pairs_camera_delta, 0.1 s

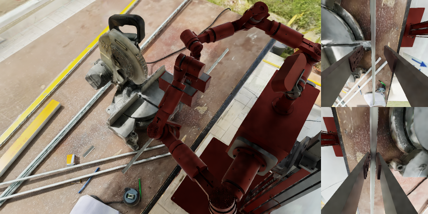R 141 -64 1231, 0 55 84, -80 -50 33, 12. L 70 -4 1143, 0 53 85, 80 51 -32, 44. Camera 1139, 0 -54 -84

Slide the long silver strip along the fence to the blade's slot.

R: grip=-12 | L: position x=-1 y=+11 z=+19 rotation rx=-0.1 ry=+0.1 rz=-0.1 grip=-1
